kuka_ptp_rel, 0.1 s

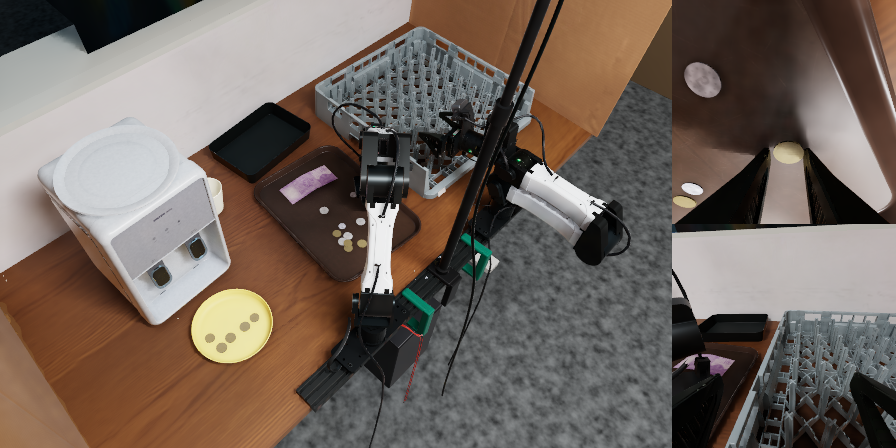R joints -1 1 1 -5 -8 1, 242 -233 188, 99 11 -8, 11 -99 -2, 93. L joints -49 122 82 -53 2 -9, 255 -35 18, -3 1 -100, -63 -78 1, 25. Camera -302 672 1134, 42 -42 -80, -70 -71 1

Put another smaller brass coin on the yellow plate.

L: PTP_REL {A1 0.07, A2 -0.90, A3 -0.09, A4 0.04, A5 0.17, A6 0.15}
L: GRIP(18.6)
